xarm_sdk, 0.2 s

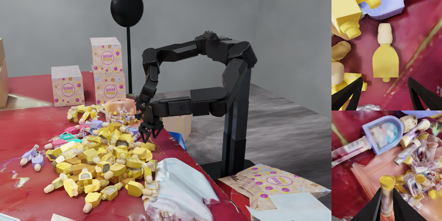R 500 -49 80, 35 -16 -92, 84 -39 39, 16. L 527 242 65, 9 -14 -99, -85 -53 -1, 71. Camera 995 1745 787, -32 -88 -34, -94 35 0
right.set_servo_cartesian([500.3, -49.0, 79.8, 157.3, 0.0, 65.1])
right.set_gripper_position(140)
left.set_servo_cartesian([526.5, 241.6, 65.4, -179.7, -9.7, -58.1])
left.set_gripper_position(600)

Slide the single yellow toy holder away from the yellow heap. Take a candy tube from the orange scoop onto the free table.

right.set_gripper_position(74)
left.set_servo_cartesian([528.3, 231.6, 49.1, -179.5, -9.6, -57.0])
left.set_gripper_position(611)
